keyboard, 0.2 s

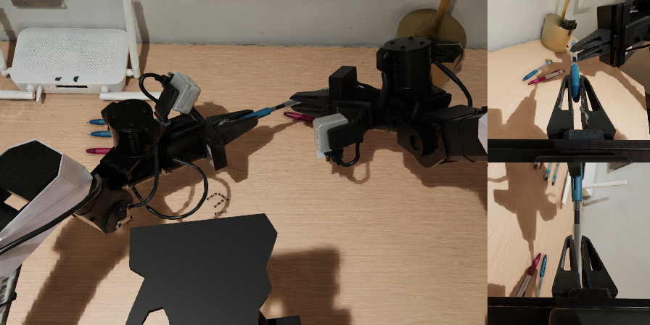R 99 690 440, -81 45 38, -18 -80 58, 8. L 24 685 409, 88 8 47, 46 -40 -79, 10. Camera 851, 2 90 44, 100 -3 0

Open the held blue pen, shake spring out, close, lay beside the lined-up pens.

R> f1 s1 i5 q3 l2 x8 L> d1 f1 w1 x10
